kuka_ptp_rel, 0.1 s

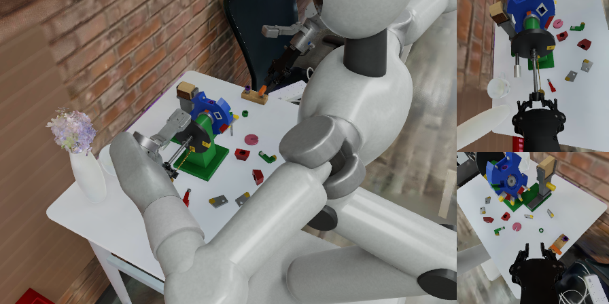R joints 90 105 -114 -113 53 20 42, 319 -325 151, 36 55 -76, 76 -64 -11, 31. L joints -52 65 63 -105 -19 21 -55, 415 172 155, 21 -53 -82, -97 -1 -25, 22. Camera -76 710 983, 32 -60 -73, -88 -47 0

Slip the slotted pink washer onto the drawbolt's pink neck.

R: GRIP(32.2)
L: PTP_REL {A1 -0.02, A2 -0.13, A3 0.04, A4 -0.03, A5 0.03, A6 0.12, A7 0.06}
L: GRIP(0.0)
